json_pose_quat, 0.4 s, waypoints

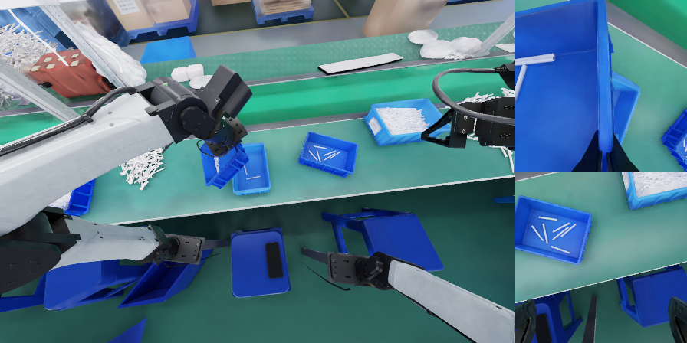R 274 -359 311, 46 -1 -89, -1 -100 1, 98. L 323 113 191, 47 -2 -88, 54 -78 31, 4. Camera 57 -7 562, 41 9 -91, 10 -99 -5
{"right": {"position": [0.274, -0.359, 0.311], "rotation": [0.005, 0.971, -0.003, 0.237], "gripper": 0.098}, "left": {"position": [0.323, 0.113, 0.191], "rotation": [0.089, 0.917, 0.318, 0.226], "gripper": 0.004}}

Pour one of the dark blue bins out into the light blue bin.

{"left": {"position": [0.322, 0.106, 0.197], "rotation": [0.111, 0.914, 0.326, 0.214], "gripper": 0.000}}
